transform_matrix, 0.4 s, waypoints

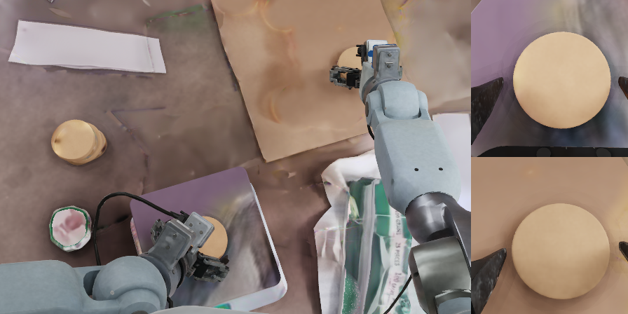R 691 -180 19, 63 9 -77, 14 -99 0, 101. L 267 99 131, 41 -23 -88, -48 -88 0, 101. Camera 99 24 1192, 29 3 -96, 10 -99 0
right matrix: 0.762 0.138 0.633 0.691 0.107 -0.990 0.087 -0.180 0.639 0.001 -0.769 0.019; gripper: 0.101
left matrix: 0.773 -0.481 0.413 0.267 -0.425 -0.877 -0.227 0.099 0.471 0.000 -0.882 0.131; gripper: 0.101

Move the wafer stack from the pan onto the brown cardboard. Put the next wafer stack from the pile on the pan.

right matrix: 0.758 0.159 0.632 0.677 0.121 -0.987 0.103 -0.171 0.641 -0.002 -0.768 0.047
left matrix: 0.773 -0.484 0.411 0.277 -0.426 -0.875 -0.229 0.116 0.470 0.002 -0.883 0.153
